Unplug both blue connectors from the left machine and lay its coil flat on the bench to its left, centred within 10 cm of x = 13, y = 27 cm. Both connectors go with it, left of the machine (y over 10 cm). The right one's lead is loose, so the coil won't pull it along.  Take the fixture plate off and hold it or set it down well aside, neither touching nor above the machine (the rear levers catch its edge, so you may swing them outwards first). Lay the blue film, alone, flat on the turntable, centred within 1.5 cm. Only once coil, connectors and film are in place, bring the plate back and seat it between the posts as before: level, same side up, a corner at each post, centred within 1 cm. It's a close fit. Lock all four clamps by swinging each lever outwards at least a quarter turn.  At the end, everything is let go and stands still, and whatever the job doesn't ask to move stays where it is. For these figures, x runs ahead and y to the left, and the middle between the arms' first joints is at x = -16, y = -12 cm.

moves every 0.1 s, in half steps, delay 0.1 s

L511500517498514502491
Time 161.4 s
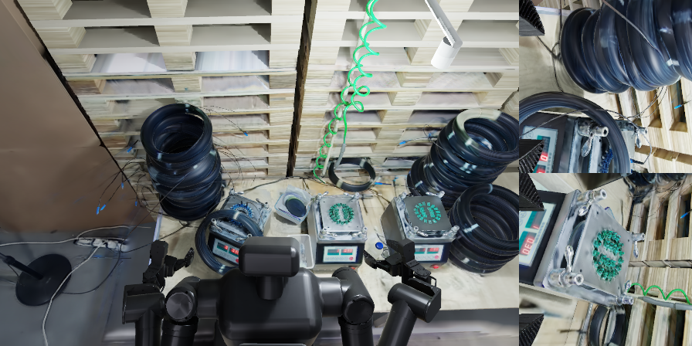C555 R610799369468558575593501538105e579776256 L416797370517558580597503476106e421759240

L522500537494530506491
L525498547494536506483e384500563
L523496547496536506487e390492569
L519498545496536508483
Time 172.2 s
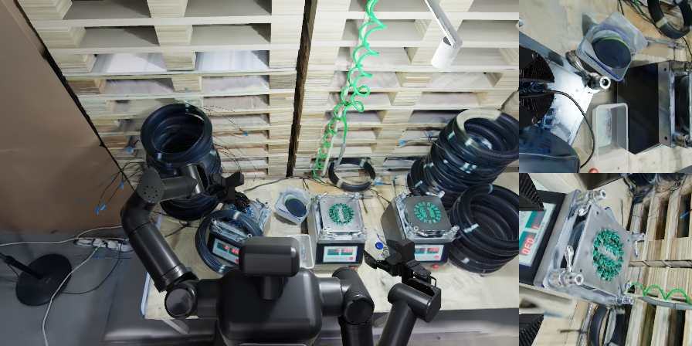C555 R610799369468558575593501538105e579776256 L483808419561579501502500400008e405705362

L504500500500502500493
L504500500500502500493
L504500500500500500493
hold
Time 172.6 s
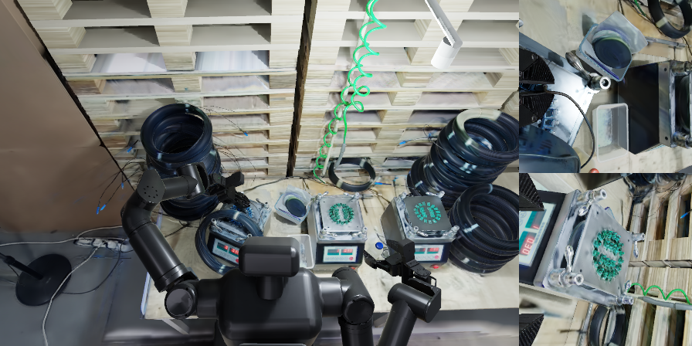C555 R610799369468558575593501538105e579776256 L483808419561579501502500400008e405705363

Le496508498
Le496508498
hold
hold
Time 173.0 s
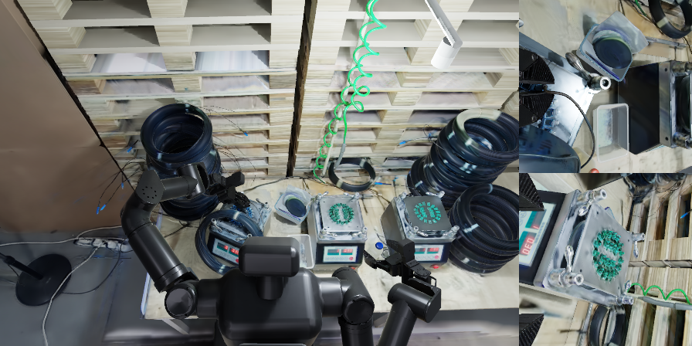C555 R610799369468558575593501538105e579776256 L483808419561579501502500400008e404706362

hold
L502488500
L502474500
L486454499
L468442502500496500493
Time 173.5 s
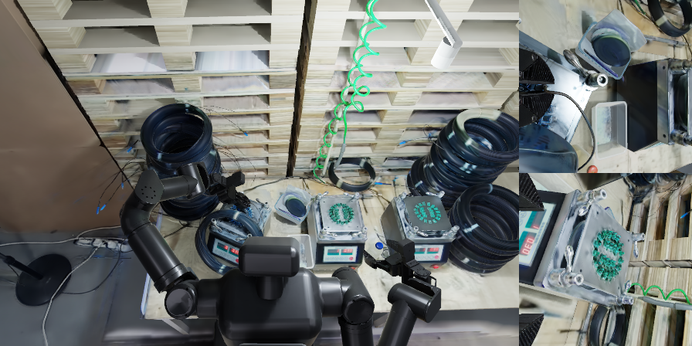C555 R610799369468558575593501538105e579776256 L483805419561579500501499400008e403704361

L446464497500492504493
L431488492498490504493
L423500491496488504493
L452502495498492504493
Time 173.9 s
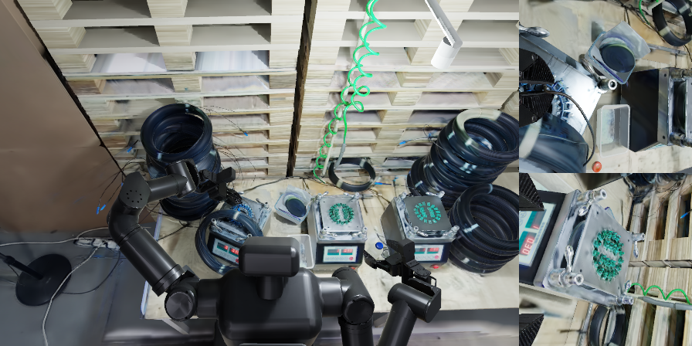C555 R610799369468558575593501538105e579776256 L470799418559580504508499400008e396700354

L453500493500494504493
L439498490498492504493
L421500491496488504493
L454498495498494502493e472508472
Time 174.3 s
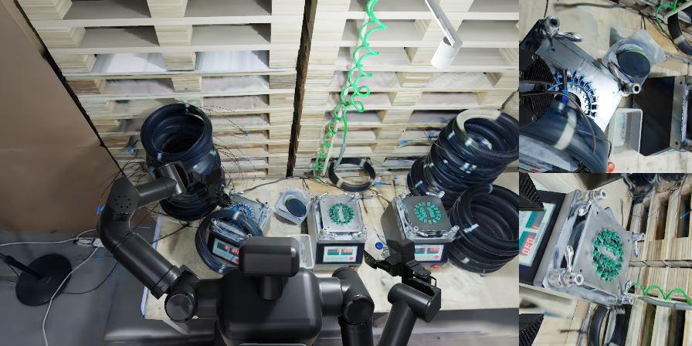C555 R610799369468558575593501538105e579776256 L459799416557582506514498401008e391700349

L454498495498492504493e472510472
L443498491498490504493
L429498490498490504493
L455498493500494502493
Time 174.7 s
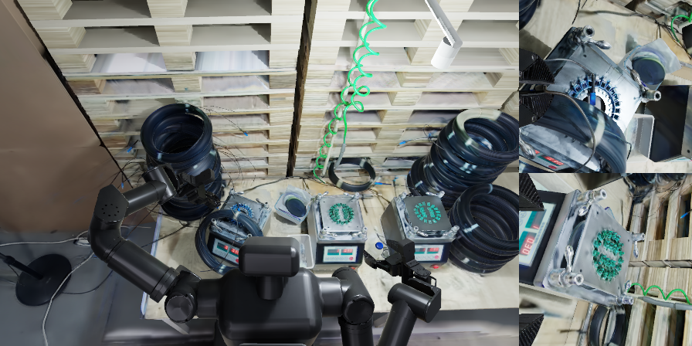C555 R610799369468558575593501538105e579776256 L449799415554584509519497402008e386701343

L455500493500492502493
L439504488498490504493
L425506485496488504493
L455502491498494502493
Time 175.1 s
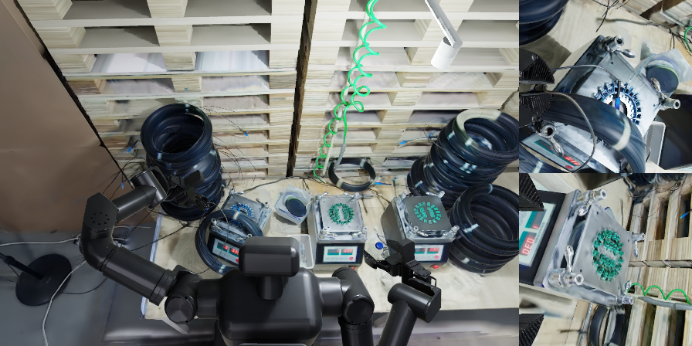C555 R610799369468558575593501538105e579776256 L436799413551585511527497404008e381702336

L459512486498492502493
L445522479498488504493
L434530472496486506493
L463516484498494504493
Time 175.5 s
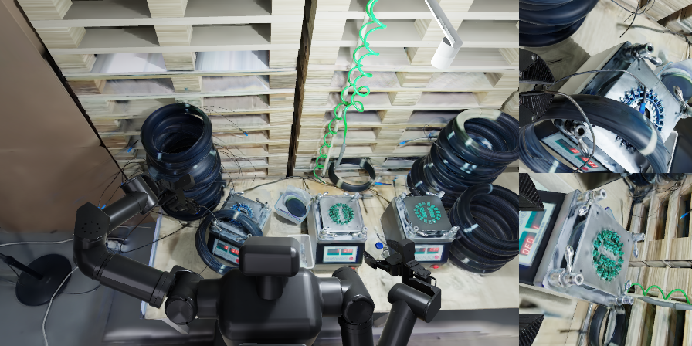C555 R610799369468558575593501538105e579776256 L425803410547587514534497406008e377705330

L473522482498494502493
L464536470498490504493
L454548461496488504493e477540455
L474528476498494502493e486528471
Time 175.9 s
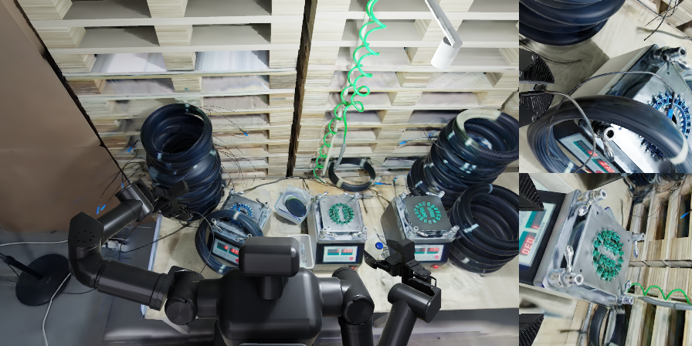C555 R610799369468558575593501538105e579776256 L418810405543589516539497408008e374709324

L481530477498492500493
L474542470498490502493
L465556458496488504493
L480532473498494502493
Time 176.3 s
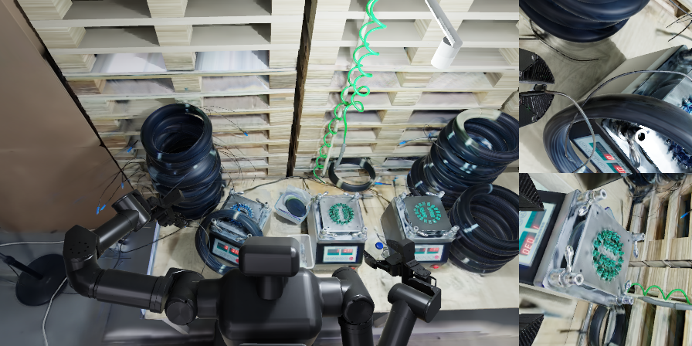C555 R610799369468558575593501538105e579776256 L412818399540590517545497411008e372715318

L482530475498494502493
L472542470500492504493
L467556458498490504493
L484534473498492500493
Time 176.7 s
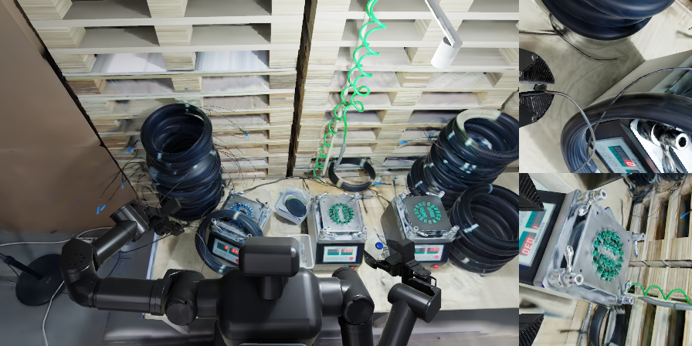C555 R610799369468558575593501538105e579776256 L406826393537591519550498414008e370721311

L485530477498492500493
L472540472498492504493
L467554460496490504493
L482534473498492500493
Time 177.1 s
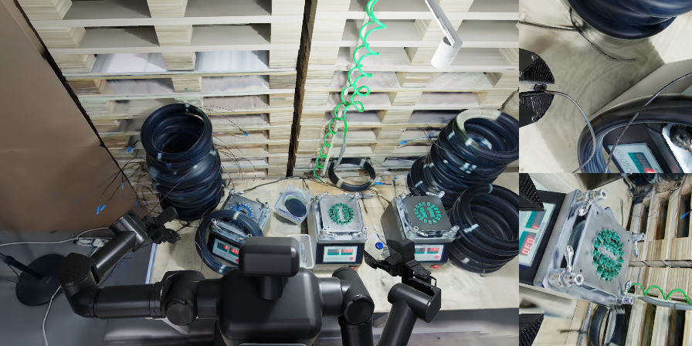C555 R610799369468558575593501538105e579776256 L402832389534592520554498416008e370728306

L480536471498492502493
L470544470498490504493
L465556458496488504493
L478536471496494502493
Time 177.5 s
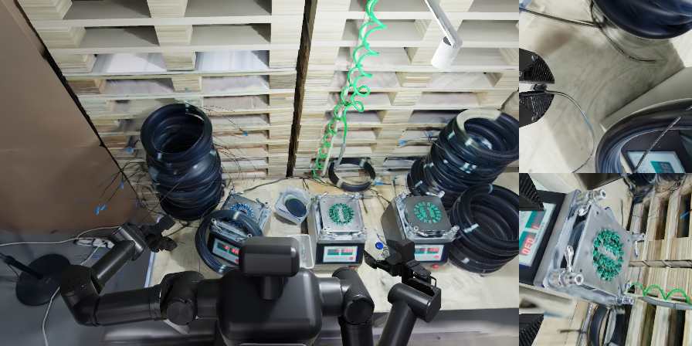C555 R610799369468558575593501538105e579776256 L396842382530593522561499421008e371733300

L480536469496494502493
L472546468498490504493
L467558456496488504493
L480538467496494502493
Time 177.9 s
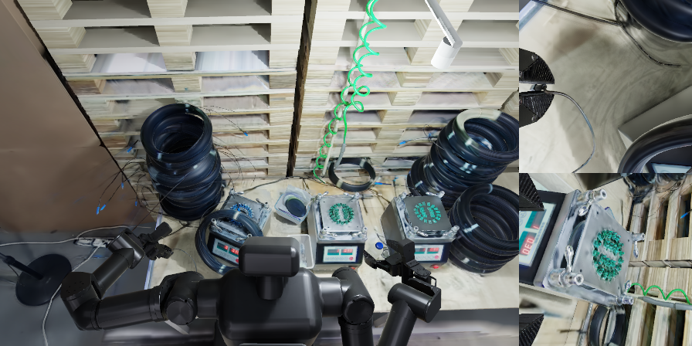C555 R610799369468558575593501538105e579776256 L391849377527594522565500424008e371736297

L478536471498494502493
L472546470498490502493
L469556458496488502493
L481532477498494502493
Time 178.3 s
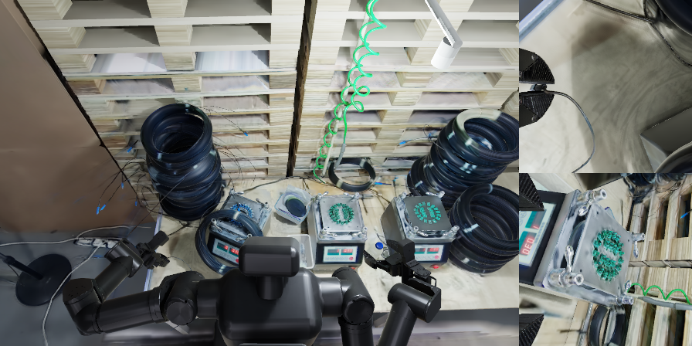C555 R610799369468558575593501538105e579776256 L385859370523595522570500428008e372740295

L491530489
L494536496
L497540490498498500493
L500526494
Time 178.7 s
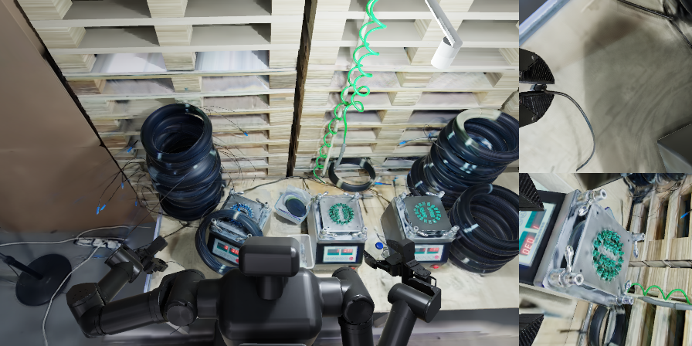C555 R610799369468558575593501538105e579776256 L383866368522595522571500429008e374744294

L502520500
L502520500
L504518498
L502514500
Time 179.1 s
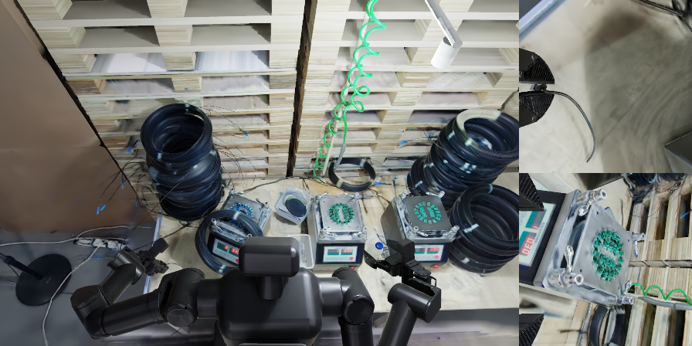C555 R610799369468558575593501538105e579776256 L383869368521595522571500429008e375748294

L502514500
L502514500
L504514498
L504512498
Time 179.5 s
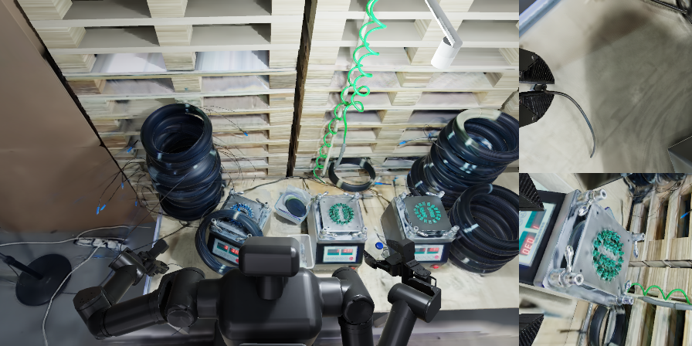C555 R610799369468558575593501538105e579776256 L383872368521595522571500430008e376751294

L504508498
L502504500
hold
L502502498500500500519
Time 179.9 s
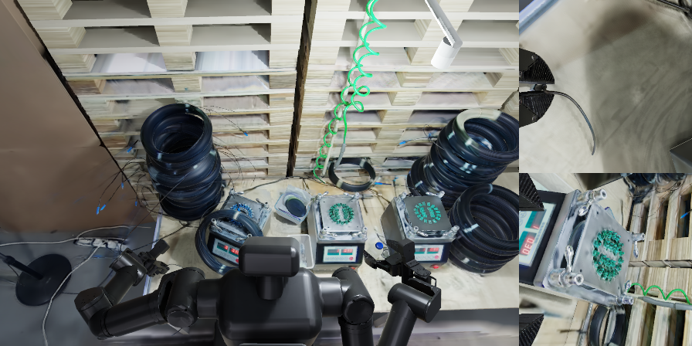C555 R610799369468558575593501538105e579776256 L383872368521595522571500430008e377752294

L504502498500500500519
L504502498500500498516
L504502498500500498507
hold
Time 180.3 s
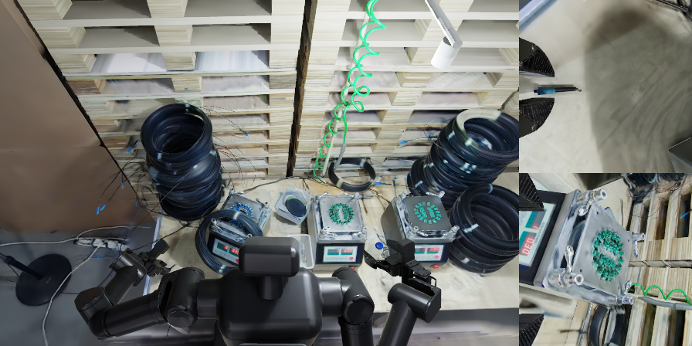C555 R610799369468558575593501538105e579776256 L384872368522595522571500429025e377752294

hold
hold
hold
hold
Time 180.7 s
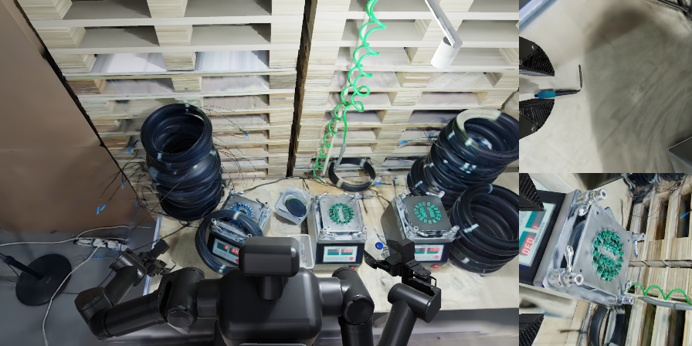C555 R610799369468558575593501538105e579776256 L384873368522595522571500430026e376750294

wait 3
L513460517498490502500
L526418536494482502500
L534392558496484502500
L532392560496482502500
L533396554496482502500
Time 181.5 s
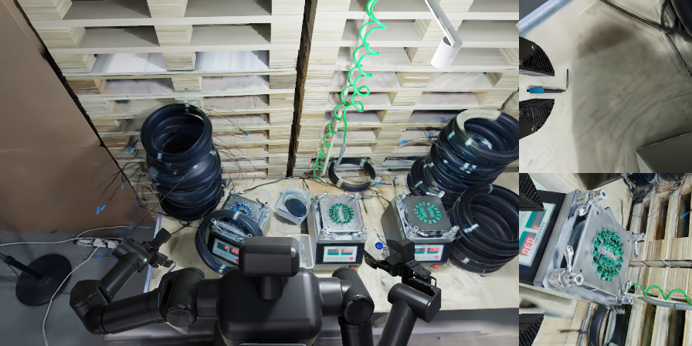C555 R610799369468558575593501538105e579776256 L390856374518597518581496442026e374746297

L532392562498482504500
L532390564498482504500e508524540
L536390566500482502500e515534551
L540392564500480500500
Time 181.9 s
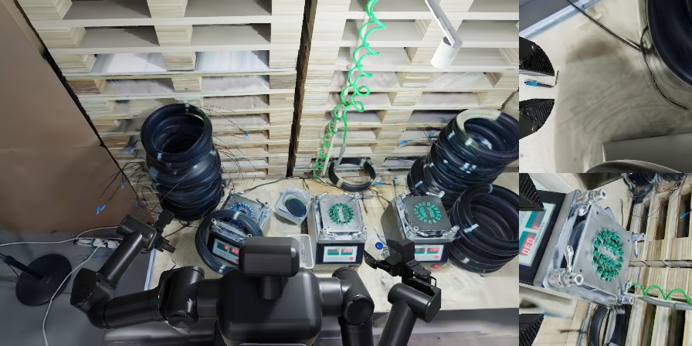C555 R610799369468558575593501538105e579776256 L396836383513598515589495455026e375746306

L536390564498480502500
L546394569498480502500
L538390566494476506500e499418608
L553386577494472506500e515430617
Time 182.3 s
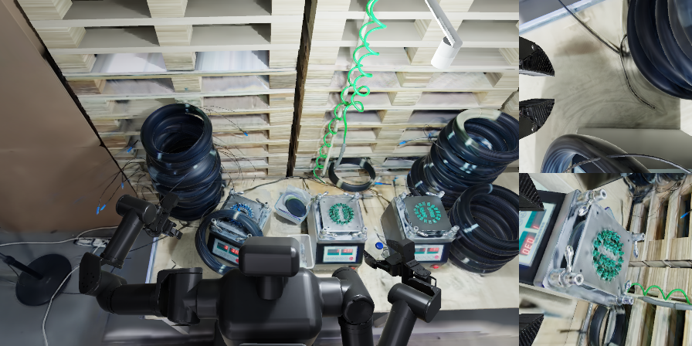C555 R610799369468558575593501538105e579776256 L405822392511598514593494464026e377746320

L566382588492470506500e527434621
L568394590494472506500e533442614
L565410584495474508500e538448602
L557430573495480508500e537454586
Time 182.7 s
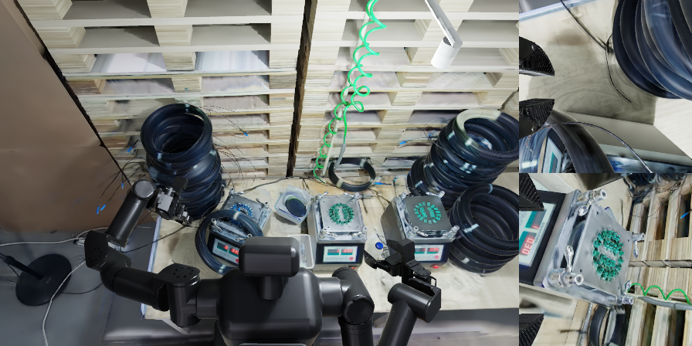C555 R610799369468558575593501538105e579776256 L418807404508599512598495479026e381738335

L531466542496492506500
L528480530498494504494
L540478538498490504494
L555474545498490502500
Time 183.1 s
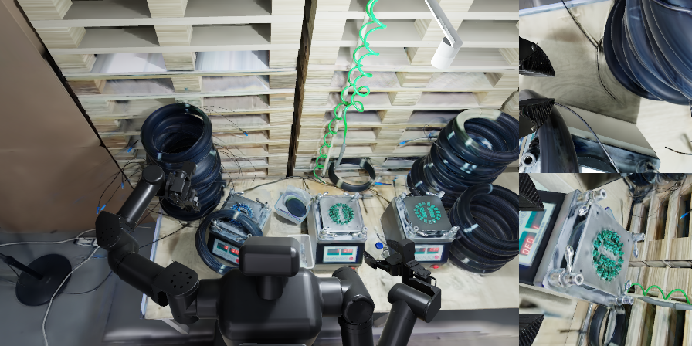C555 R610799369468558575593501538105e579776256 L427801413504599509599497486022e387733346

L532482528498494502500e520468531
L532482528498494502500e520460529
L537476540498490504500
L553472545498492502500
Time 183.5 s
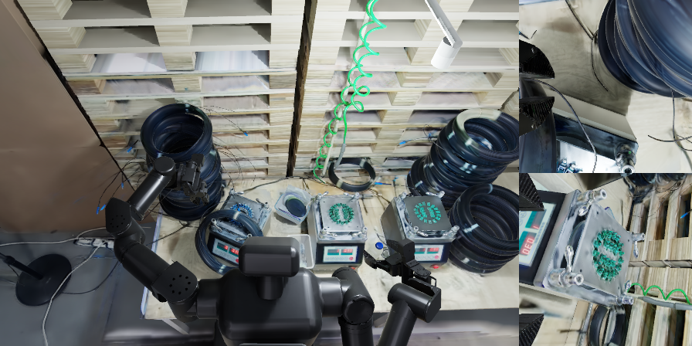C555 R610799369468558575593501538105e579776256 L436797419503600507600498492021e393728354

L532482528
L535486522500492502500e523470523
L549488523498486502500e534464528
L566484528498488504500
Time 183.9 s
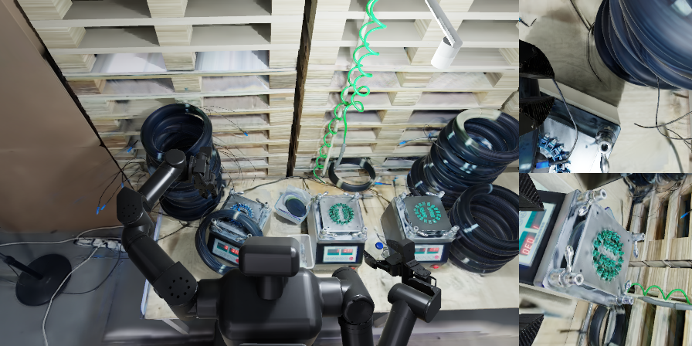C555 R610799369468558575593501538105e579776256 L446795425502600506600498499021e400725360

L537490518498494504500
L538502502498492502500
L552510493496484500500e515488509
L569514484496488498500e521488513
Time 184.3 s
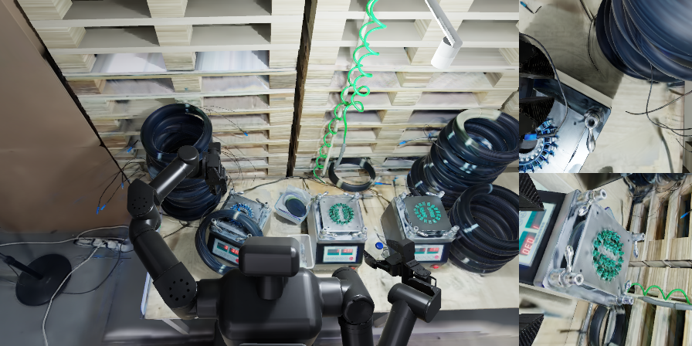C555 R610799369468558575593501538105e579776256 L454794427500600504600500507021e405723364

L540508492498494502500
L532508492498494500500
L531508490500492500500
L533510486498494500500
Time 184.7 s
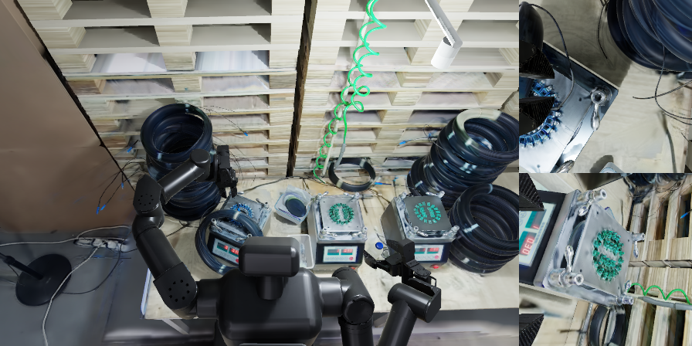C555 R610799369468558575593501538105e579776256 L464797424500600502599499515021e408722366

L527510486
L519508491498496500500
L515506491e504492504
L514504493e504490504
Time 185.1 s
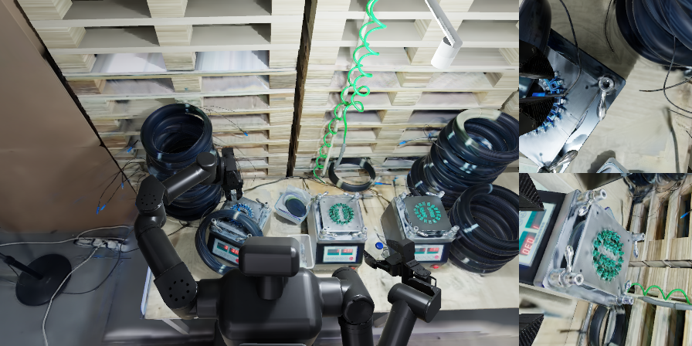C555 R610799369468558575593501538105e579776256 L469799422500600500598500518021e410723367

L510500497500498502500
L510500497
L512502495
L512502495500498500500
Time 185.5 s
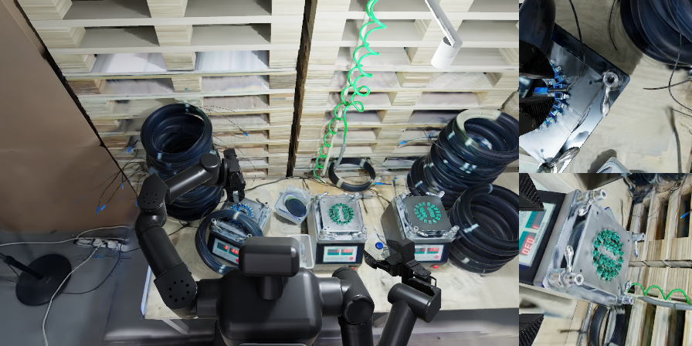C555 R610799369468558575593501538105e579776256 L470799422500600500598500519021e410722367

L508500498
hold
hold
hold
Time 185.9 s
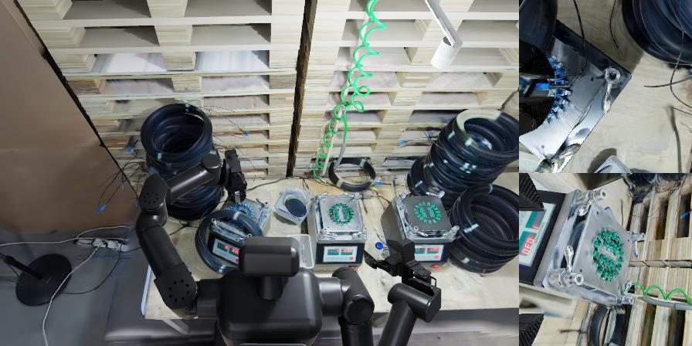C555 R610799369468558575593501538105e579776256 L472800421500600500598500520021e411723367

hold
L500520500500500500494
L498536502500500500494
L496540500
L496522500
L498516502
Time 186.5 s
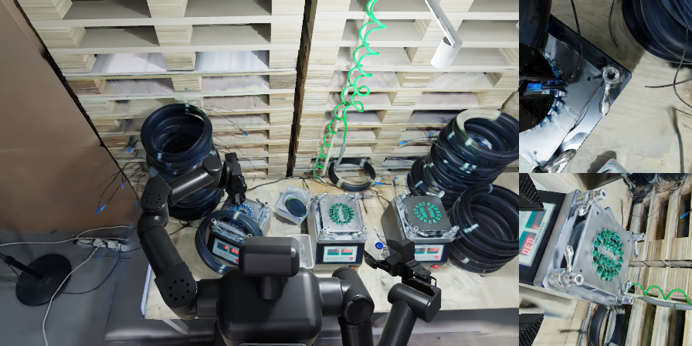C555 R610799369468558575593501538105e579776256 L471806421500600500598500520015e412725367

L500518504
L498520500
L498516500
L498512502
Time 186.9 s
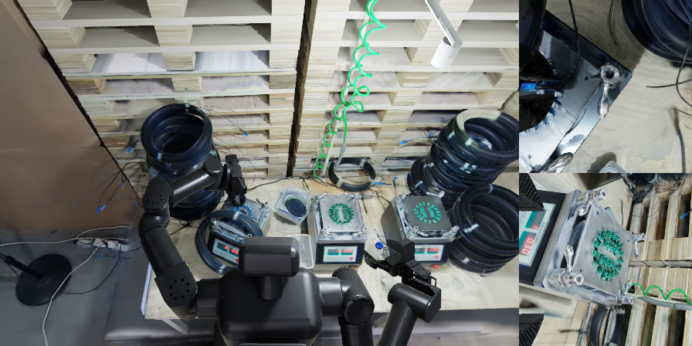C555 R610799369468558575593501538105e579776256 L471809422500600500598500520015e412726368

L498512502
L498514500
L500514500
L500510500
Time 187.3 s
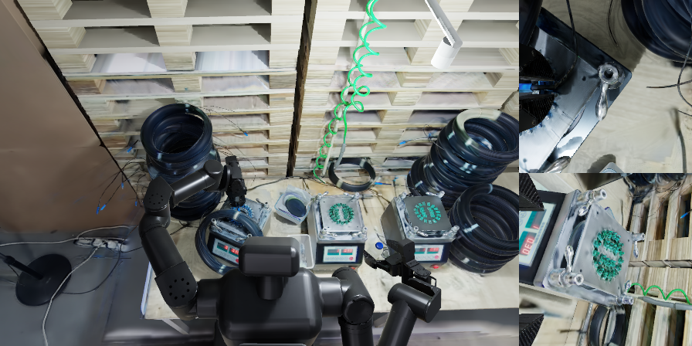C555 R610799369468558575593501538105e579776256 L471811422500600500598500520015e412727368

L500504502500500500485
L498502502500500500485
L498502502500500500492e498510498
L500500502500500500495
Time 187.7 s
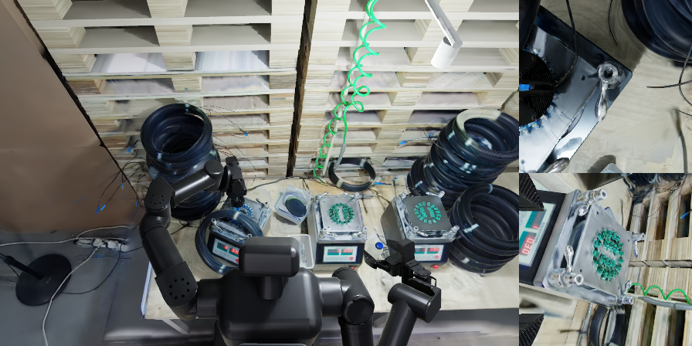C555 R610799369468558575593501538105e579776256 L471812422500600500598500520006e413727368

L500500500500500498495
L498500500500500500495
hold
hold
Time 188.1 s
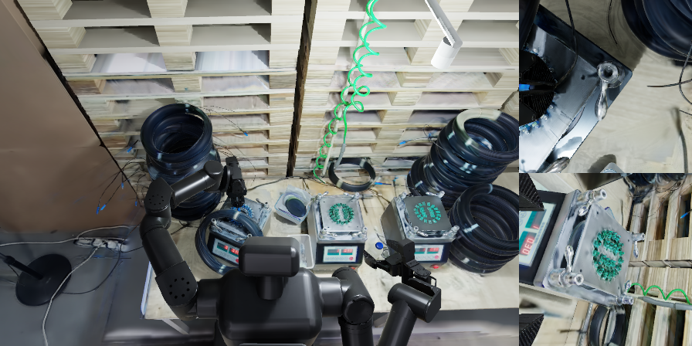C555 R610799369468558575593501538105e579776256 L471812422500600500598500520005e413728368

hold
hold
L500490504
L498478506
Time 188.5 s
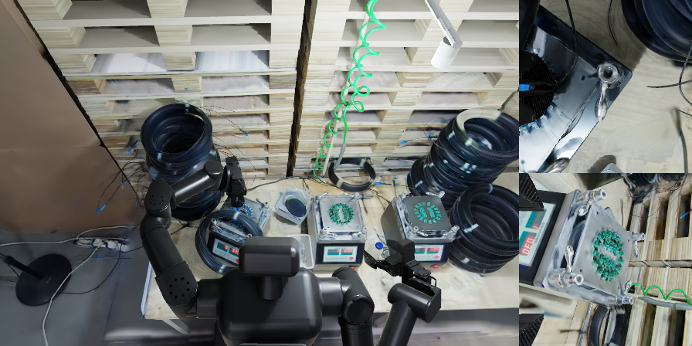C555 R610799369468558575593501538105e579776256 L471812422499600499598501520005e413728368

L497466518
L494460530
L480456529
L467454520
